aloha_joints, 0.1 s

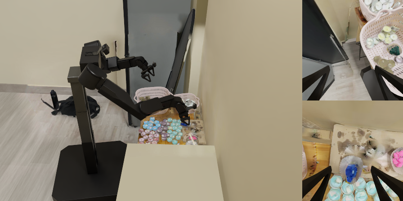R joints -52 12 60 -51 -56 -39 53, 624 -164 58, 43 -6 -90, -14 -99 0, 87. L joints 12 -43 -9 103 48 -9 -71, 438 301 161, 51 -26 -82, -45 -89 0, 99. Camera 133 -1609 1255, 13 82 -56, 99 -16 0
[0.209, -0.742, -0.160, 1.801, 0.832, -0.156, -1.235, 0.99, -0.908, 0.211, 1.046, -0.897, -0.979, -0.682, 0.918, 0.87]

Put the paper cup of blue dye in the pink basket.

[0.209, -0.742, -0.160, 1.801, 0.832, -0.156, -1.235, 0.99, -0.903, 0.198, 1.043, -0.867, -0.985, -0.666, 0.903, 0.88]
